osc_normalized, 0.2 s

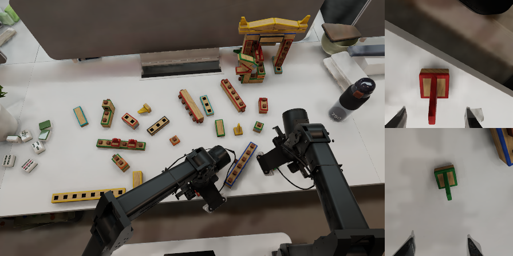R 309 -341 134, 15 -15 -98, 93 34 9, 44. L 247 -46 59, -1 3 -100, -52 85 3, 48. Camera 39 -28 903, 46 -1 -89, -7 -100 -2

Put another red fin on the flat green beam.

[0.000, 0.000, 0.000, 0.000, 0.000, 0.000, -0.01, -0.009, -0.014, -0.003, -0.009, 0.000, -0.016, -0.12]
